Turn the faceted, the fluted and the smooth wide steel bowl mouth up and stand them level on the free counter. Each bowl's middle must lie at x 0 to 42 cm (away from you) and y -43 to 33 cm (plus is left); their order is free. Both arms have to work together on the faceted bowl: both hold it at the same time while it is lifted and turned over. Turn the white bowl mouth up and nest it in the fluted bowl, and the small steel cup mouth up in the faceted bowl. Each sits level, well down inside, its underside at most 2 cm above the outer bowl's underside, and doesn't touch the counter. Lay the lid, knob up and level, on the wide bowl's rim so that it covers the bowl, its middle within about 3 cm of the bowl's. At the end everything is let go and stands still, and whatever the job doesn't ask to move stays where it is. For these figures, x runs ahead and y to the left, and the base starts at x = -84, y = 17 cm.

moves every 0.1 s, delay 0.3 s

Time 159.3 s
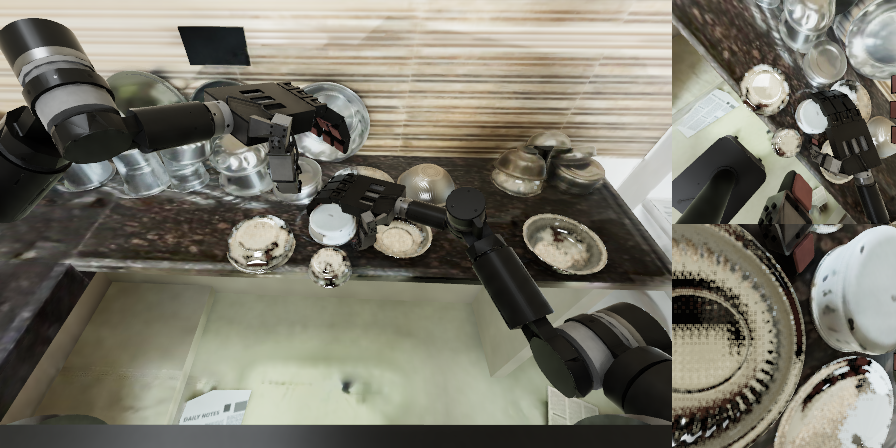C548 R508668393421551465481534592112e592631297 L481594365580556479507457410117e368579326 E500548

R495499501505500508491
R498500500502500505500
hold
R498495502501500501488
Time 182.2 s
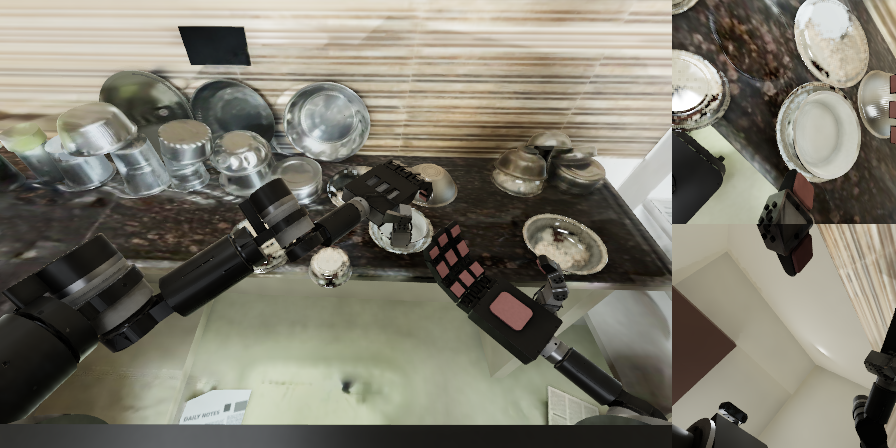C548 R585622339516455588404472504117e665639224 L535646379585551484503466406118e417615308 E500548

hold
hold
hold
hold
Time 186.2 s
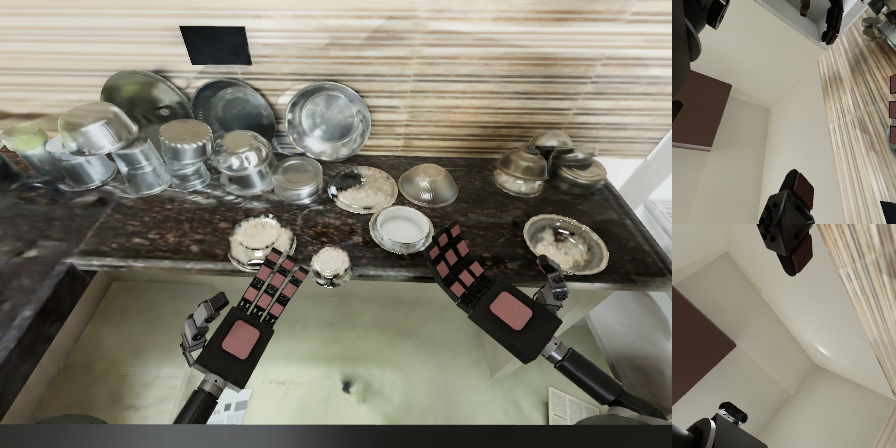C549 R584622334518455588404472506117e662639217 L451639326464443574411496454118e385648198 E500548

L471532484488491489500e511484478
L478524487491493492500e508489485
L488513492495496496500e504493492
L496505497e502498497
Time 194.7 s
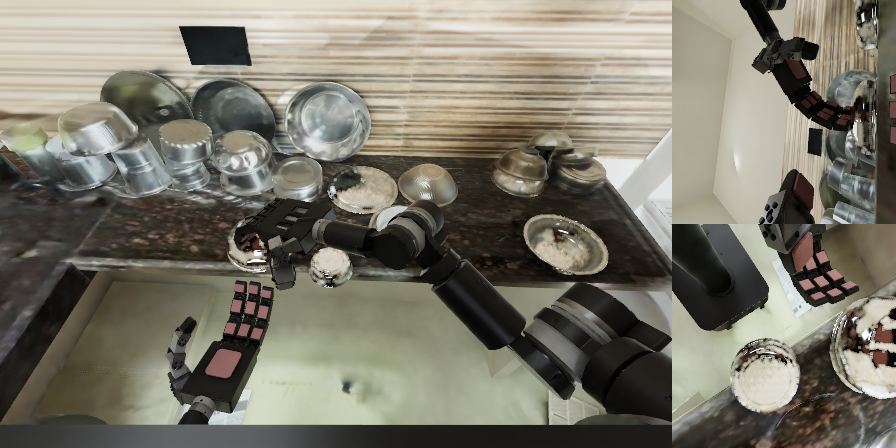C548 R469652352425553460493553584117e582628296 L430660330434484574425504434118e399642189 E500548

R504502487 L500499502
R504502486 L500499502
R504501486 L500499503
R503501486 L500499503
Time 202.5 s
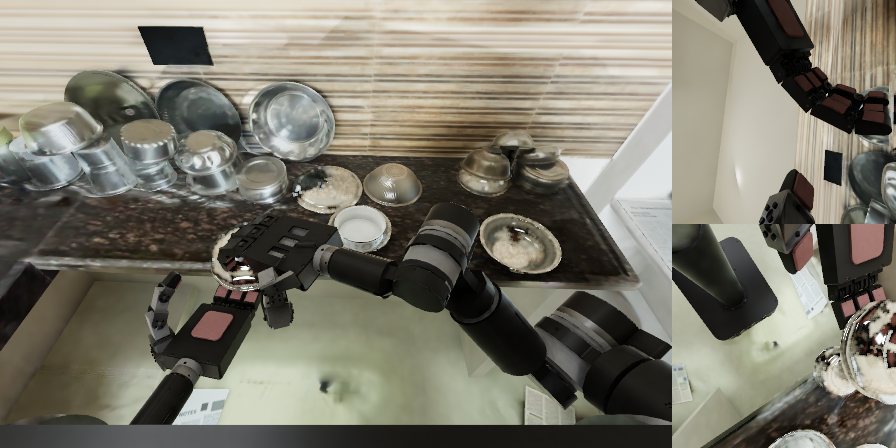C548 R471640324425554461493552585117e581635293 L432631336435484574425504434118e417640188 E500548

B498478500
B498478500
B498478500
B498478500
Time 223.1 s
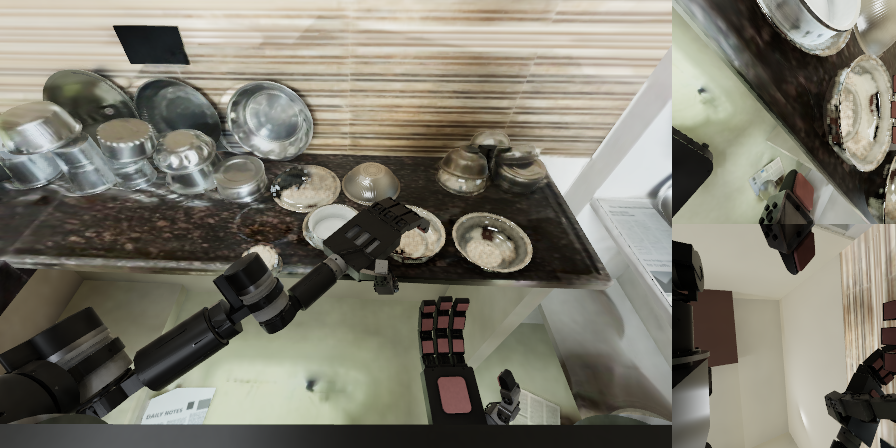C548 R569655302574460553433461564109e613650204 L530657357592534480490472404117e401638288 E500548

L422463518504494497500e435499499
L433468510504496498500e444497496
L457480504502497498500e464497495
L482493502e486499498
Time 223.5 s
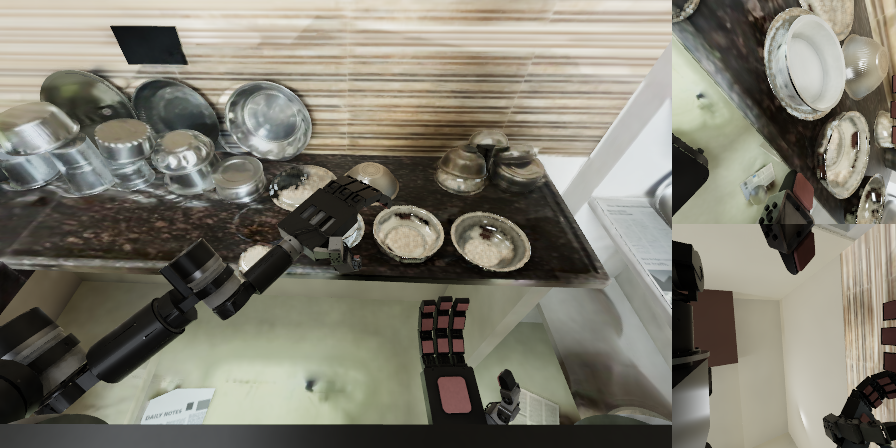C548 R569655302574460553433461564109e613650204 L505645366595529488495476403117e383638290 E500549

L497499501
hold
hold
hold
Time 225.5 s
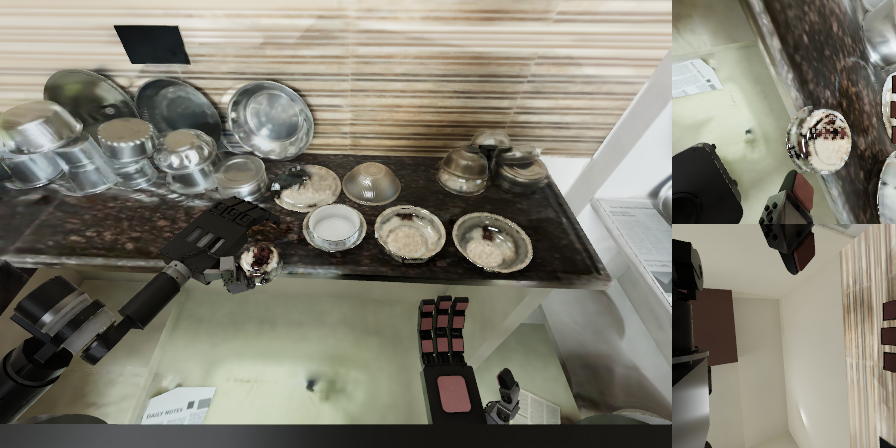C548 R568654303574459554433462563109e613651205 L446654357587548511528470409118e346640267 E500549

R469478532505494488500e502507525
R463474533506492486500e503507529
R457471534507491483500e504506532
R453467533509491481500e504505535
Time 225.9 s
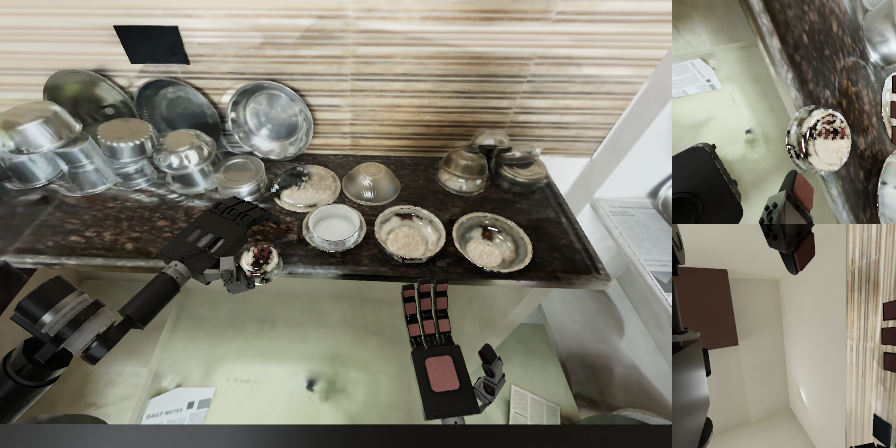C548 R559648313563448557423470557109e614653212 L446654357587548511528470409118e346640267 E500549

R450464530510491478500e504504539
R447462526512491476500e506502542
R446462521515490475500e505500545
R446464516517490473500e505498546
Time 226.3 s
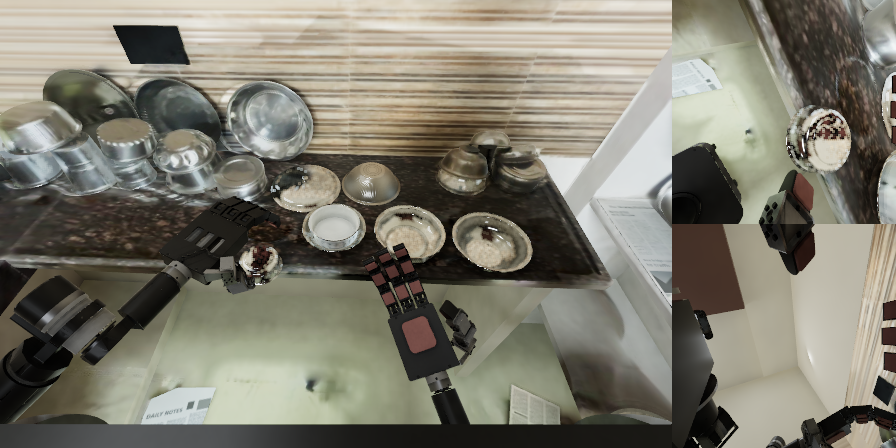C548 R538636327537427557411489543109e616655226 L446654357587548511528470409118e346640267 E500549

R448467510519492471500e505495547
R451471505520492470500e505492548
R455477501522493470500e506489549
R461483499524494469500e505486549
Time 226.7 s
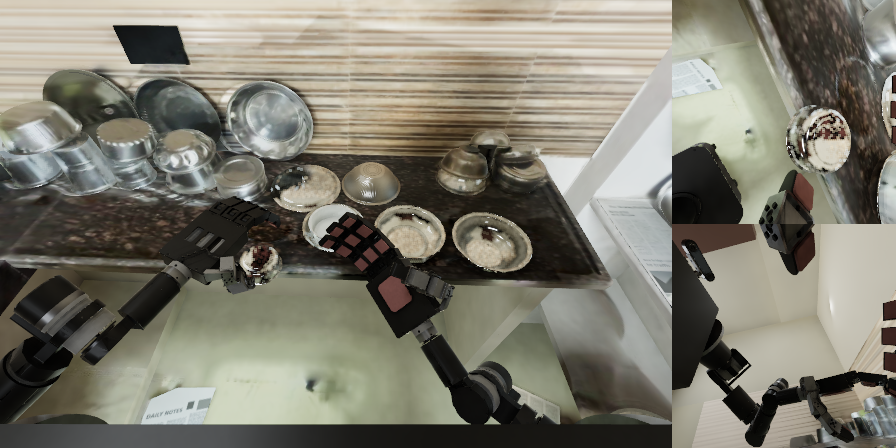C548 R514621335494409541407520531109e618654245 L446654357587548511528470409118e346640267 E500549

R467489497525494469500e505483548
R476493498526495469500e506481546
R484498500526496469500e506478544
R493502505528498469500e506476542
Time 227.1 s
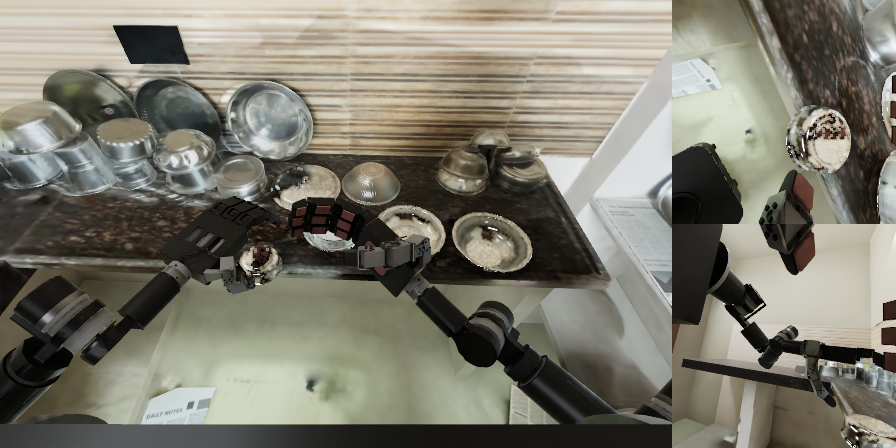C548 R495614335447416507422552535109e621649265 L446654357587548511528470409118e346640267 E500549

R500503507527498470500e505475539
R507503510527498471500e504474537
R513502513526499473500e505474534
R518501516524500474500e505474530
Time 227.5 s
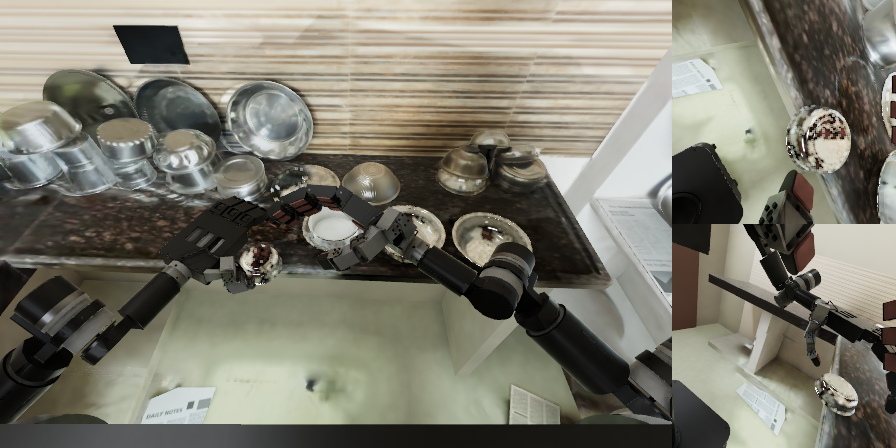C548 R489615336414455476449566555109e624640283 L446654357587548511528470409118e346640267 E500549

R521499518523501476500e504474527
R522496518521501479500e504476523
R523495518519501480500e503478520
R523494517516501483500e503480517
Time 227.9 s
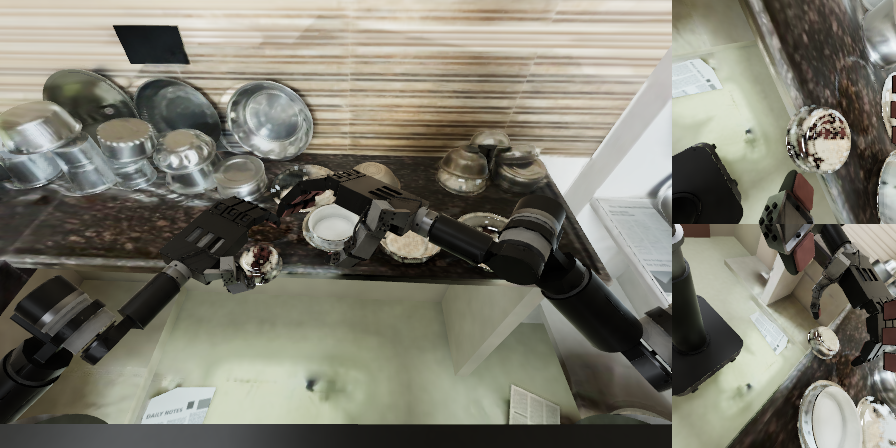C548 R495617342406505467476557579109e625629297 L446654357587548511528470409118e346640267 E500549

R520493514513501486500e503483514
R517494512510501489500e502486511
R512494509508501492500e502490507
R507497505504501496500e501494504
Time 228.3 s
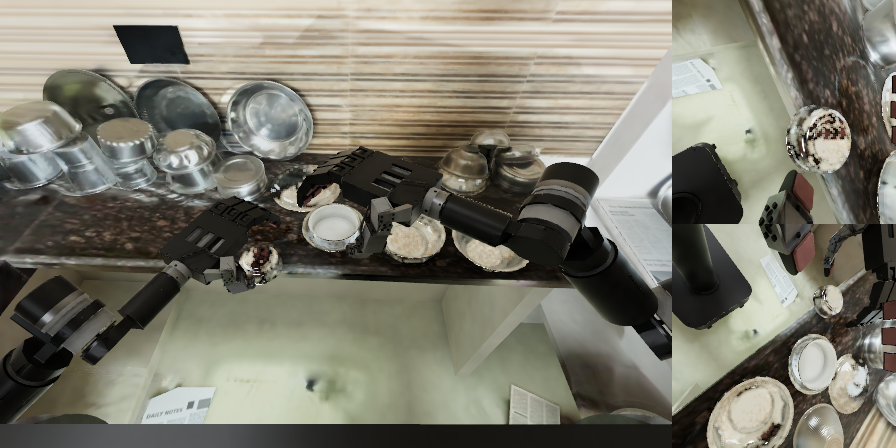C548 R505615349412540475491538592109e627620305 L446654357587548511528470409118e346640267 E500549

R502499501e501498501
hold
hold
hold
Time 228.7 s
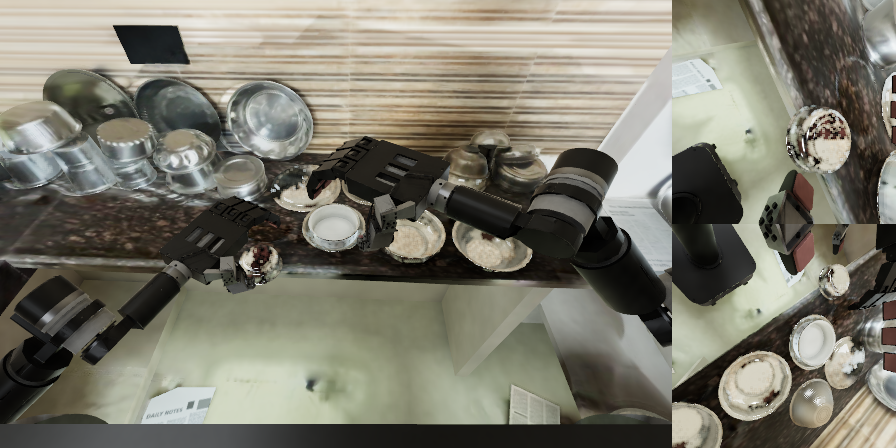C548 R510613352416550480496531595109e628616308 L446654357587548511528470409118e346640267 E500549

hold
L500506501
L499512501
L499514501
L500514501
L500514501
L500514501
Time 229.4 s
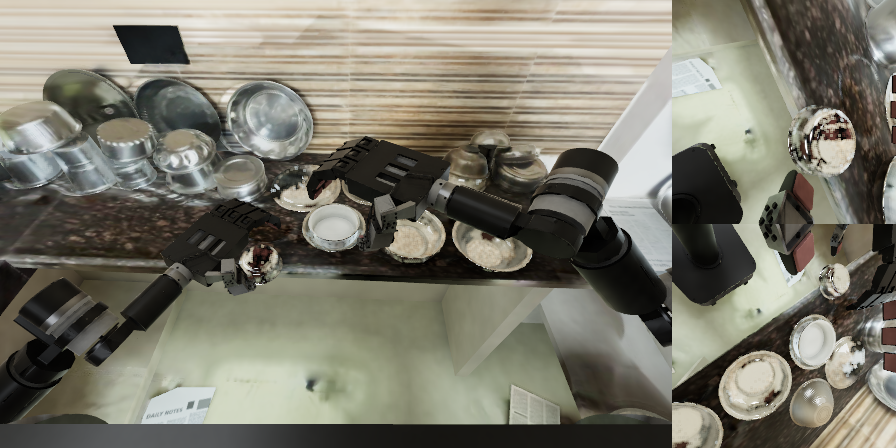C548 R510613352416551480496531595109e628616308 L446657357587548511528470409118e346641265 E500549

L500514501500499501495
L500514501500499501495
L500513500
L502507504505500498490
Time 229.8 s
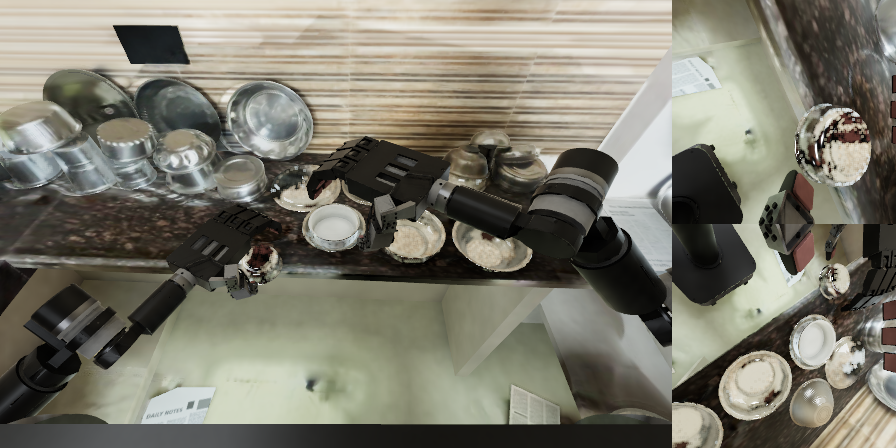C548 R510613352416551480496531595109e628616308 L446663358587548511528470409115e347643262 E500549

L504501508509500496490
L503502506508500496491
L502502503507500496490
L501502501504500498500
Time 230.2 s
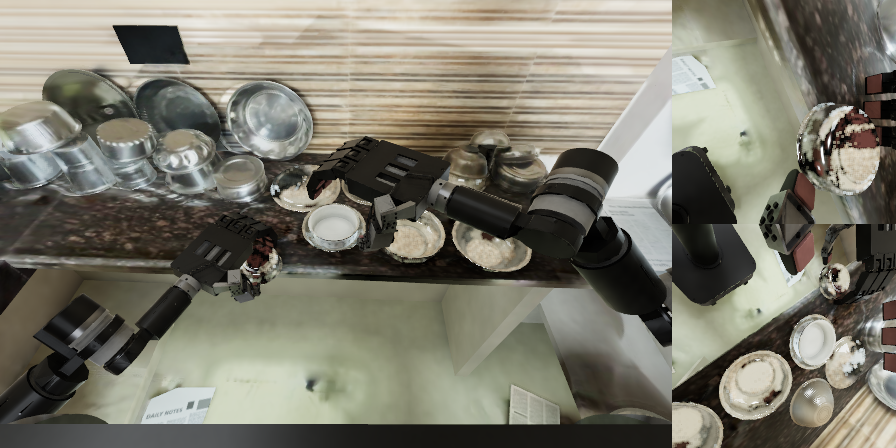C548 R510613352416551480496531595109e628616308 L447666359588546514528475407102e350645257 E500549

L500502499
L501495502501500500486
L502489504502500499486
L501492503
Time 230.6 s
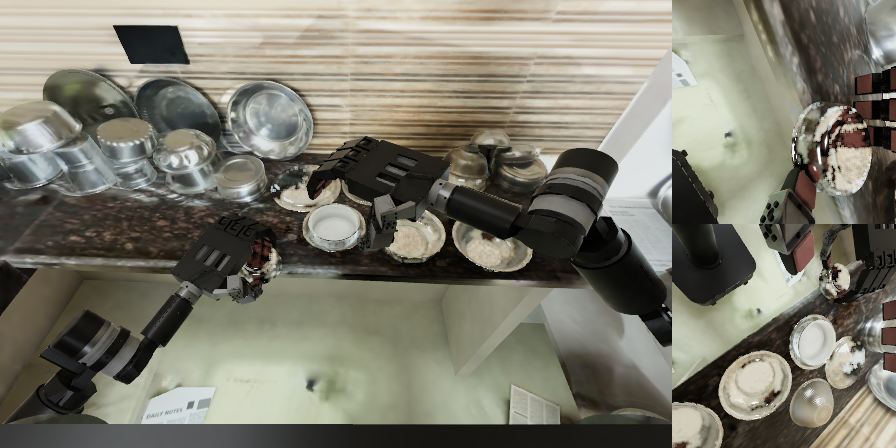C548 R510613352416551480496531595109e628616308 L448666361590541517527481405093e355649249 E500549

L500492501
L500489500
L500486500
L500486500
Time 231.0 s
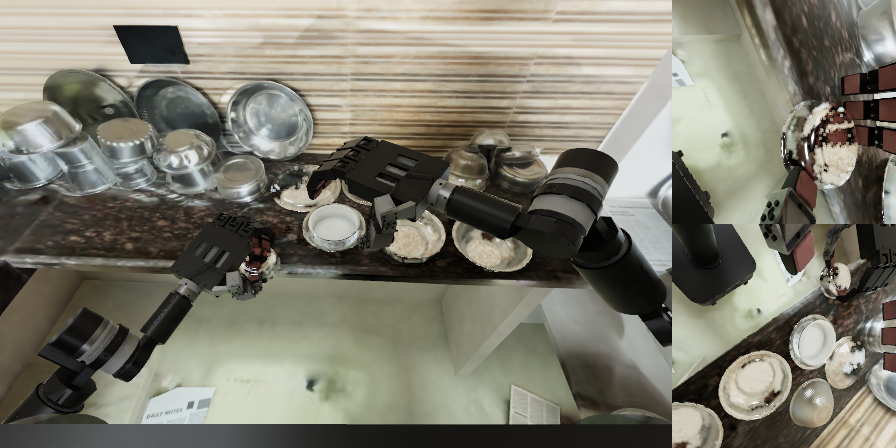C548 R510613352416551480496531595109e628616308 L448663361590540518527483405079e355649250 E500549

L500486500
L500486500
L500486500
L500486501
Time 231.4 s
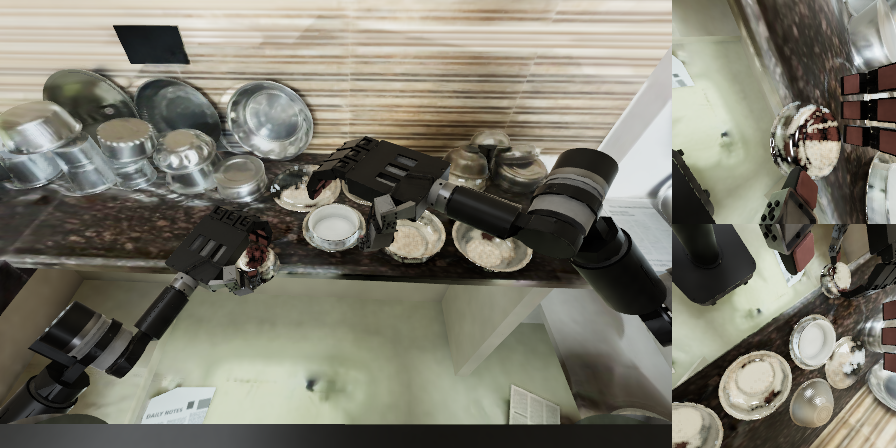C548 R510613352416551480496531595109e628616308 L448657361590540518527483405078e353647254 E500549

L500486501
L500491500
L500497500
hold
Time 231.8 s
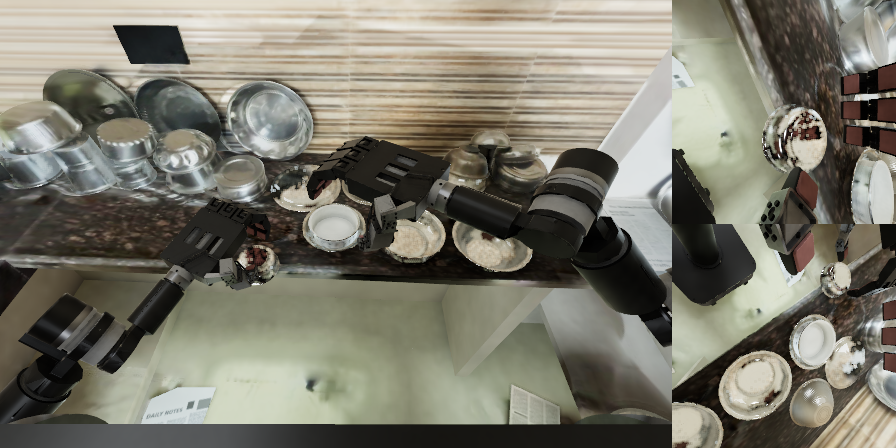C548 R510613352416551480496531595109e628616308 L448651361590540518527483405078e351645258 E500549

hold
hold
L497504497497500502517
L494508494493500503517
L496506496494500502506
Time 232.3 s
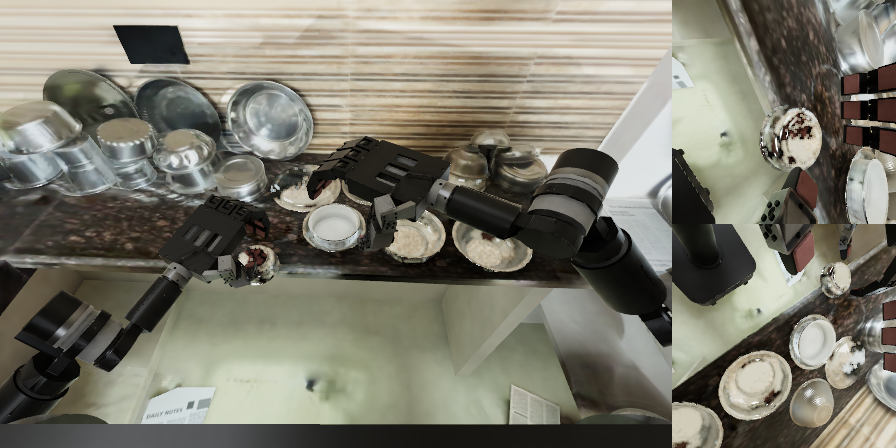C548 R510613352416551480496531595109e628616308 L448649361590540518527483405078e350644259 E500549

L495506496494500503517
L493508493492501504517
L495505496495501502505
L498507499
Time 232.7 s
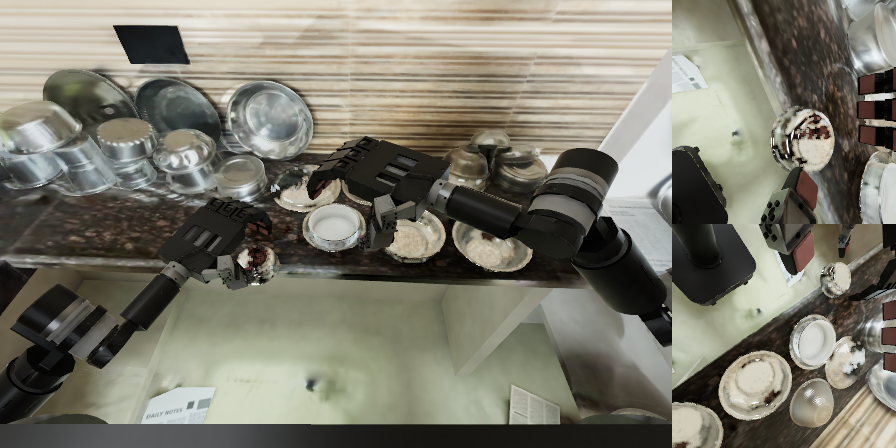C548 R510613352416551480496531595109e628616308 L446652359588544515528476407102e347642263 E500549

L500512500
L500514500
L500514499
L500514499
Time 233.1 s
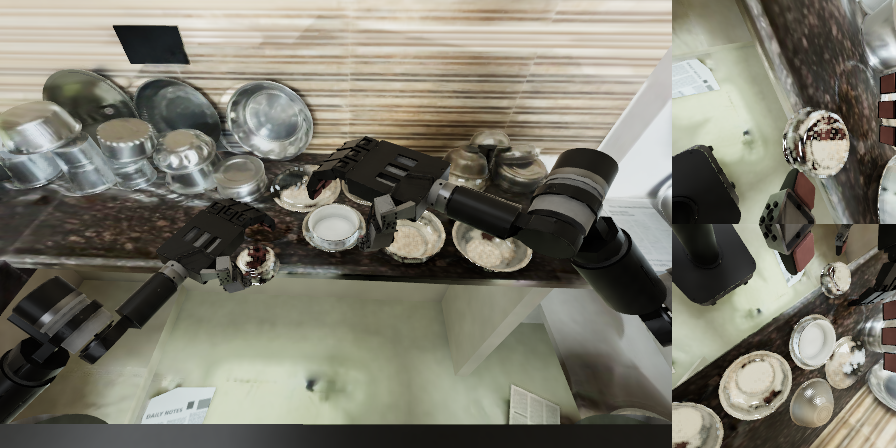C548 R510613352416551480496531595109e628616308 L444656358587547511527471408112e344640265 E500549

L500513500
L500514500
L500515500
L501513499
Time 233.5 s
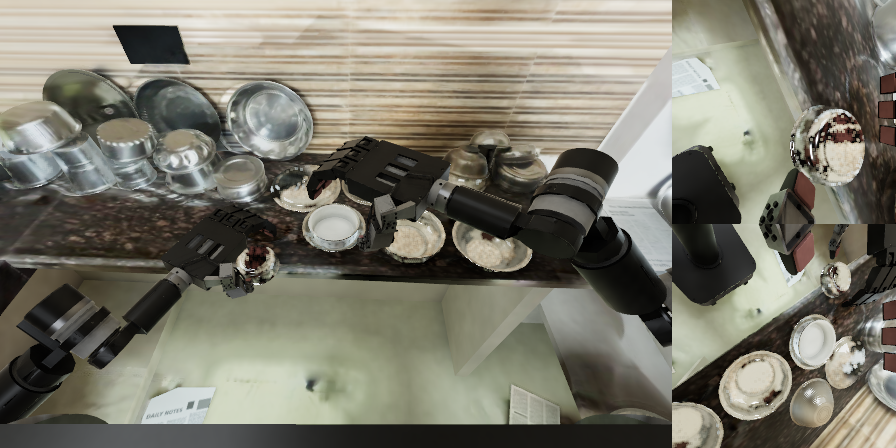C548 R510613352416551480496531595109e628616308 L444661358587547511527471408112e345642262 E500549

L503506503504500499491
L505500508508500497491
L503501507508500496492
L502501504507499496491
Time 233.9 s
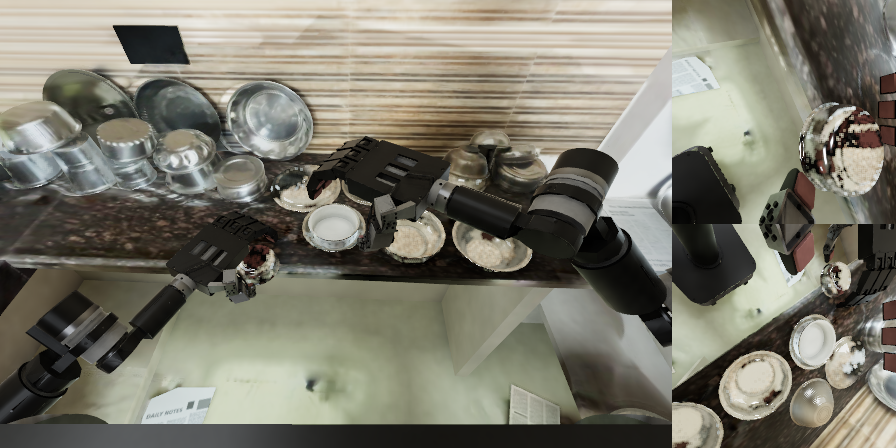C548 R510613352416551480496531595109e628616308 L445666359587547512527473408108e347644258 E500549

L501501502504499498494
L502501502502500499492
L501500504502500499491
L501500503502500499490
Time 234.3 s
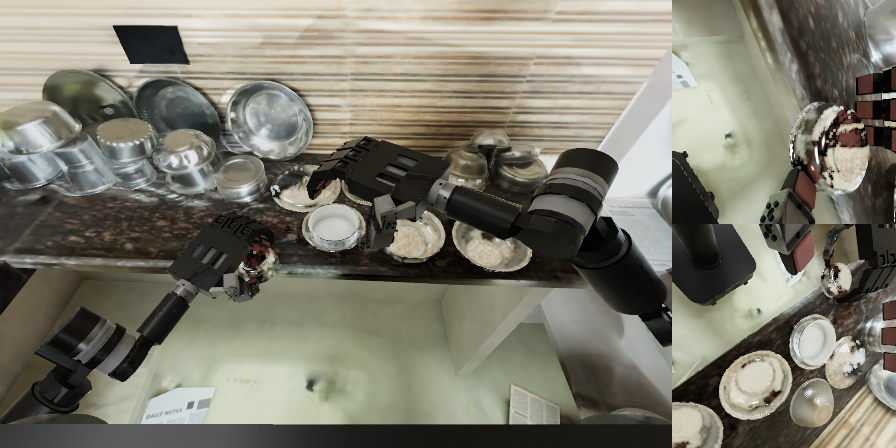C548 R510613352416551480496531595109e628616308 L446666361590541517527482405091e354648250 E500549

L501500502
L500499501
L500495505
L500492509
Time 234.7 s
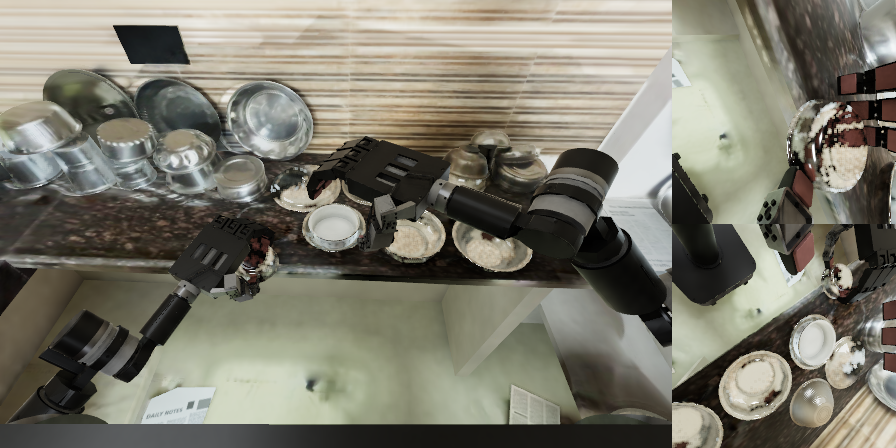C548 R510613352416551480496531595109e628616308 L446665362590539518526484405077e356649248 E500549

L501490510
L501489509
L501488508
L500489508
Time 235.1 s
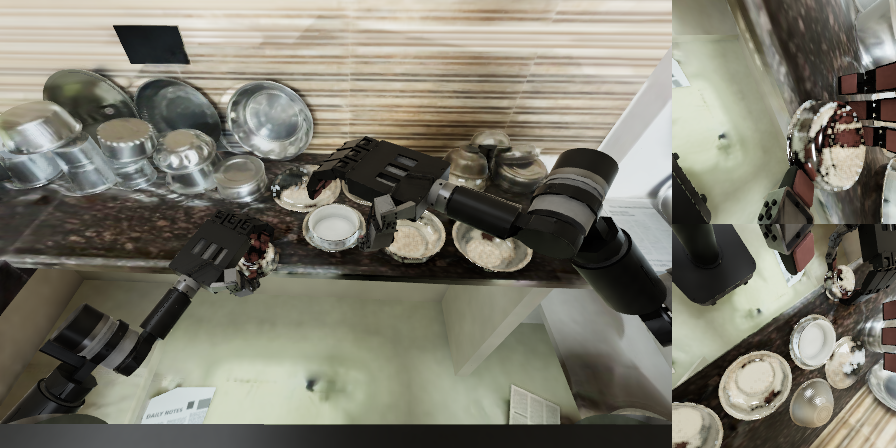C548 R510613352416551480496531595109e628616308 L447663365590539518526484405077e355648251 E500549

L500489506
L500487505
L500486504
L500486504
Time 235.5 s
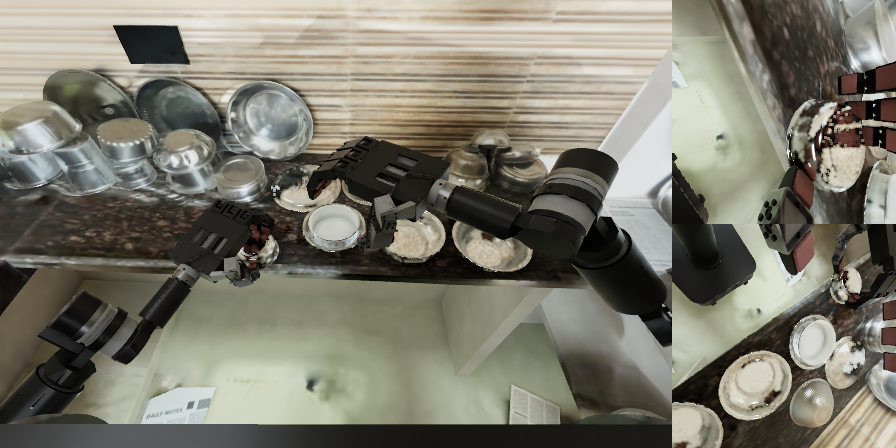C548 R510613352416551480496531595109e628616308 L447658368590539518526484405077e353646257 E500549

L501486504
L501486504
L500490503
L500495501
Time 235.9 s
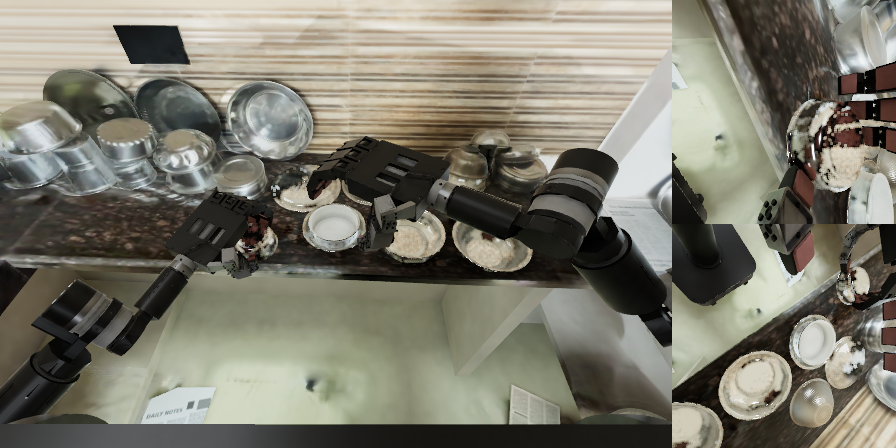C548 R510613352416551480496531595109e628616308 L447653370590539518526484405077e351644262 E500549

hold
hold
hold
hold
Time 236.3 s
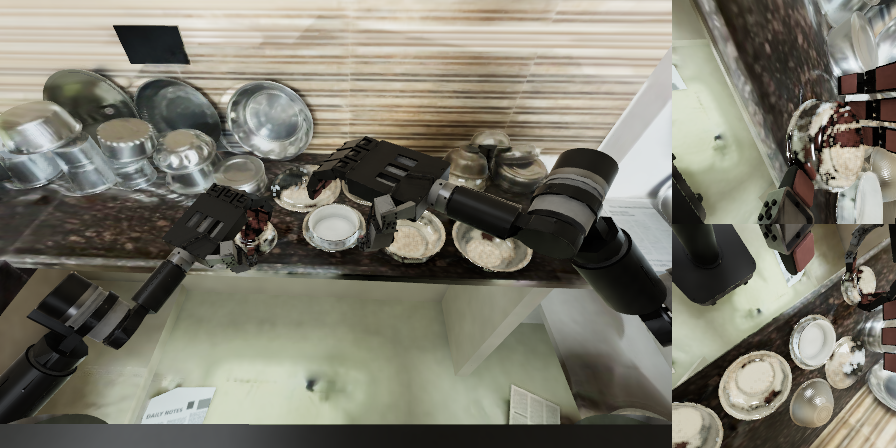C548 R510613352416551480496531595109e627616308 L447649371590539518526484405077e350643265 E500549

R495496504501500500500e494500502
R483486516503500501500e477501503
R468476527504501503500e455504502
R455474532502502504500e437505499
R446479530501501503500e426503494
R442489522499500501500e422501487
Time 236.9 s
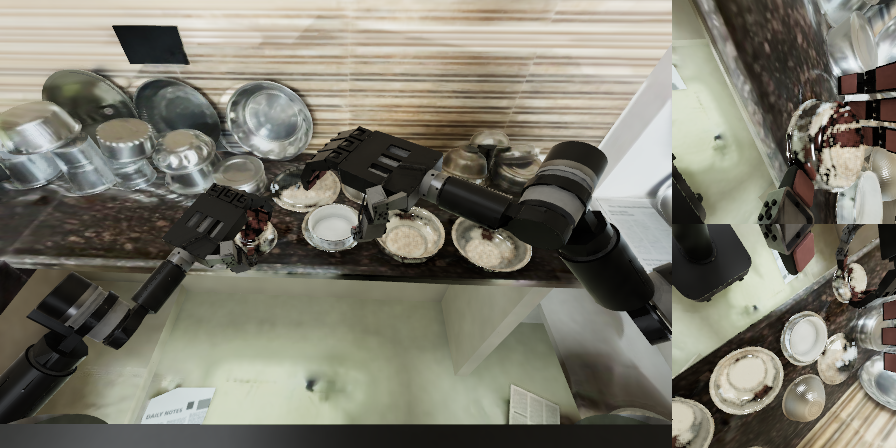C548 R505609357416551482496527596109e620616309 L447649371590539518526484405077e350643265 E500549

R441501511496499500500e425498481
R444510500495498499500e435496479
R454514493496498498500e450495480
R471511492497498498500e470497486
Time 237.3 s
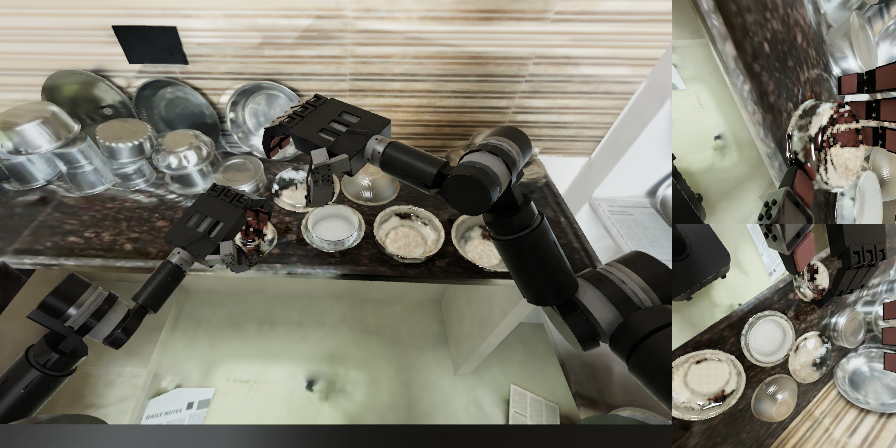C548 R483603370415550485497525597109e591617306 L447649371590539518526484405077e350643265 E500549

R489504495e488498495
R498500498
hold
hold
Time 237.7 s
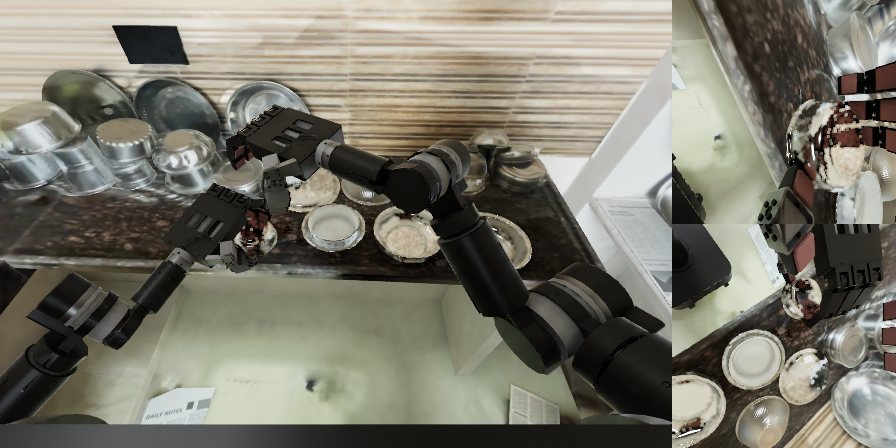C548 R468607369416551480496530595109e573616299 L447649371590539518526484405077e350643265 E500549

hold
L495499493498500496500e495500492
L484493474493500486500e482500470
L471482454488501476500e468496447
L464470440487502472500e460488433
L465461437489502473500e459479432
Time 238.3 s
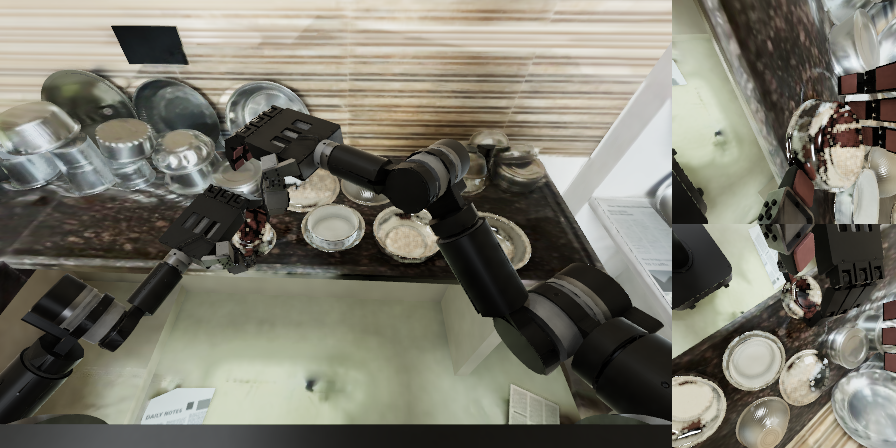C548 R468607369416551480496530595109e572616299 L446648368593533517524479405077e347642261 E500549

L473462444492503479500e465475444
L484475463495503488500e478481465
L494491486498501496500e491492487
L499499498
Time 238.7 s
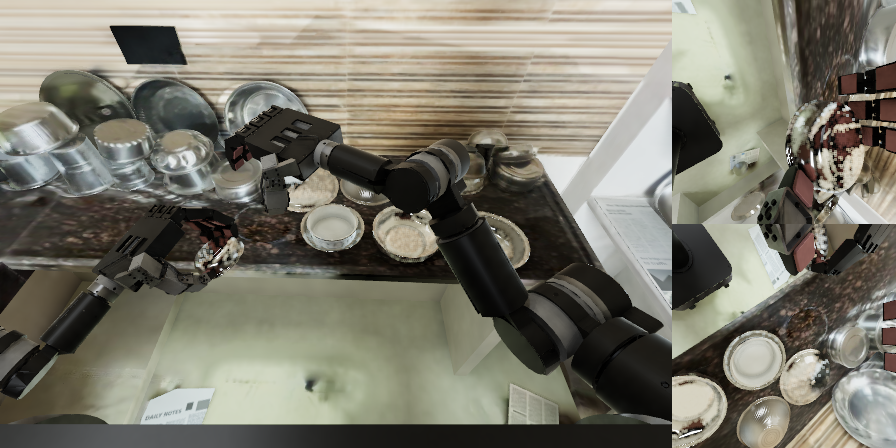C548 R467607368416551480495530595109e572616299 L432633343599497510508457410077e333637237 E500549

hold
hold
hold
L501500503498500498500e501502502
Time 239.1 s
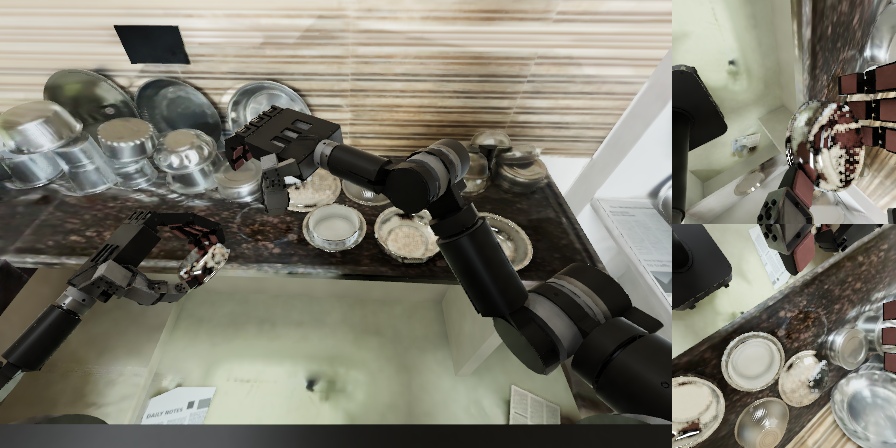C548 R468607368416551480496530595109e572616299 L430629337599490509503453412077e328633230 E500549

L502498510493498490500e510508505
L505496520487496480500e522517507
L508494529482494472500e534524510
L510491534477494464500e545528513
L513491537473495457500e554528514
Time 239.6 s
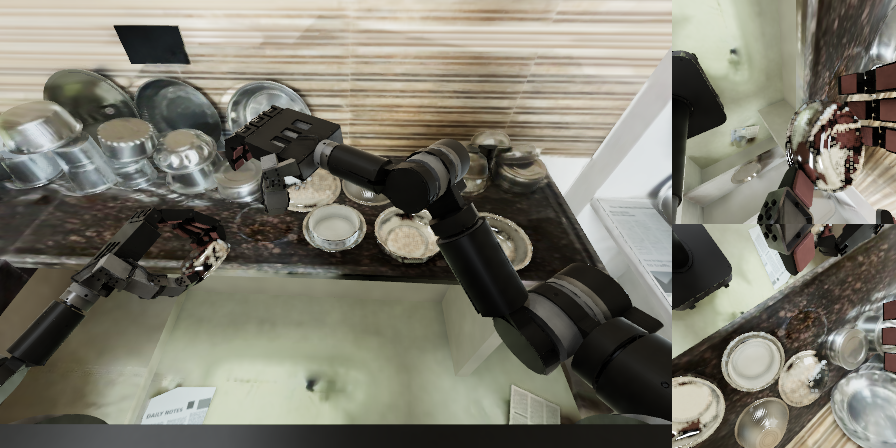C548 R468607368416551480496530595109e572616299 L431628340597480512500446416077e332636232 E500549

L515490538470497451500e562527514
L517490536469499448500e568523514
L518490534469500445500e571517512
L520492531470502444500e571511511
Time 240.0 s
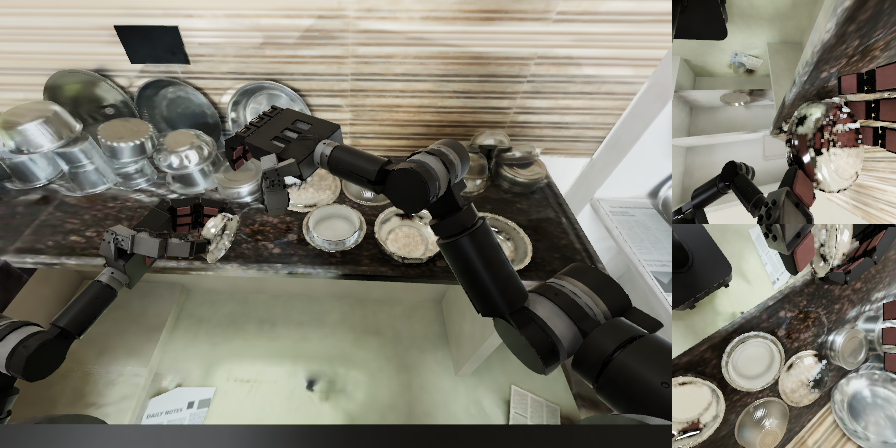C548 R468607368416551480496530595109e572616299 L435625355571439535467427440077e352647236 E500549

L521495526472504446500e569505509
L520497522475505450500e565499507
L519498518478506455500e557496506
L517500513482505462500e546494504
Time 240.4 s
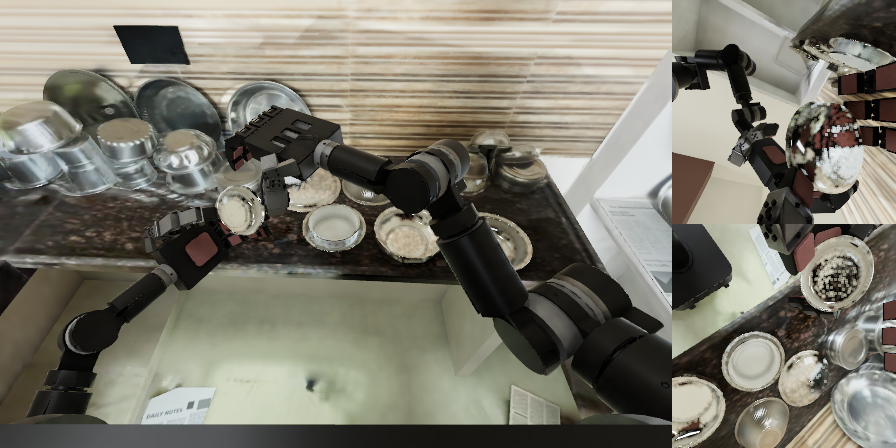C548 R468607368416551480496530595109e572616299 L443622369513429569415456471077e381653241 E500548

L514501508487504472500e534494502
L509501504493503484500e520496501
L503500502498501494500e508498501
hold
